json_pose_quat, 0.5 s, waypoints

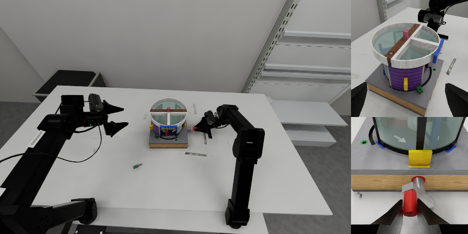R 431 -164 52, -3 86 -51, 100 4 1, 16. L 329 185 263, 47 -80 -37, -86 -51 0, 87. Camera -59 -33 739, 64 -1 -77, 2 -100 3
{"right": {"position": [0.431, -0.164, 0.052], "rotation": [0.352, -0.600, -0.630, -0.346], "gripper": 0.016}, "left": {"position": [0.329, 0.185, 0.263], "rotation": [0.279, 0.720, -0.411, 0.484], "gripper": 0.087}}

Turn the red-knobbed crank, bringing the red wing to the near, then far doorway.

{"right": {"position": [0.426, -0.164, 0.049], "rotation": [0.361, -0.600, -0.627, -0.343], "gripper": 0.000}, "left": {"gripper": 0.088}}
